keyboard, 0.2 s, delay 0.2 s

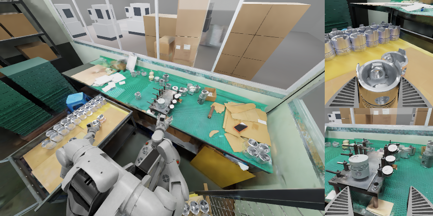R 26 742 538, 19 41 89, 98 0 -21, 113. L -839 1049 635, -41 48 78, 89 1 46, 83. Camera 1157, 0 76 65, 100 0 0

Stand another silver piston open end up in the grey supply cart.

L> f8 w1 x41
